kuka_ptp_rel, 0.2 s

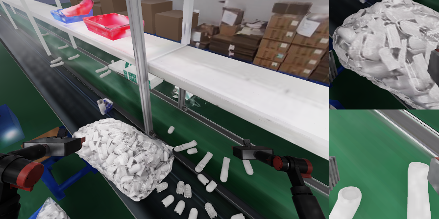R joints 112 -78 -87 -76 15 53 -9, 601 -395 122, 71 0 -70, 1 -100 2, 70. L joints -90 -87 113 -141 15 93 -16, 512 382 311, 76 0 -65, -1 -100 -1, 70. Torso joints 661. Base. Camera 104 -2 828, 75 1 -66, 0 -100 -1

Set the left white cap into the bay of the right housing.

SET_base({forward 10.2, left 0.1, turn_left 0.11})
